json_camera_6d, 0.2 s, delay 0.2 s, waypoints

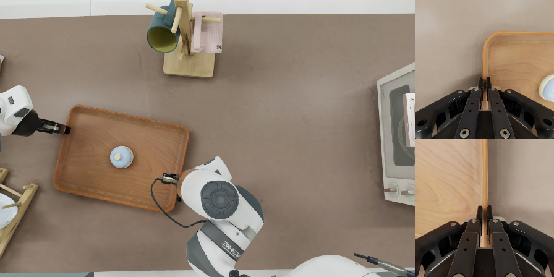R -83 118 832, -31 2 95, 93 22 30, 8. L -428 -26 848, 35 13 93, 92 16 -37, 8. Camera 881, -1 -9 -100
{"right": {"position": [-0.083, 0.118, 0.832], "rotation": [0.201, -0.976, 0.083, 0.928, 0.217, 0.303], "gripper": 0.008}, "left": {"position": [-0.428, -0.026, 0.848], "rotation": [0.201, -0.977, 0.066, 0.916, 0.163, -0.366], "gripper": 0.008}}

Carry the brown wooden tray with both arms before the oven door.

{"right": {"position": [-0.086, 0.113, 0.754], "rotation": [0.204, -0.975, 0.090, 0.920, 0.222, 0.322], "gripper": 0.000}, "left": {"position": [-0.429, -0.031, 0.769], "rotation": [0.202, -0.975, 0.089, 0.918, 0.157, -0.365], "gripper": 0.000}}
